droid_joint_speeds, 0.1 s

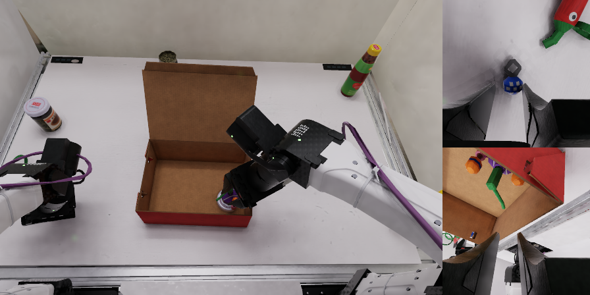R joints 44 88 73 -61 -4 106, 208 -42 143, 13 21 -97, -86 -46 -22, 24. L joints -1 78 38 -44 -34 -106, 225 373 30, 9 56 -82, 94 22 25, 37. Camera -1 5 702, 51 -4 -86, -2 -100 4

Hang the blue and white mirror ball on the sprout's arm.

[0.00, 0.00, 0.00, 0.00, 0.00, 0.00, 0.73, -0.02, -0.01, 0.00, -0.02, 0.00, -0.01, 0.59]
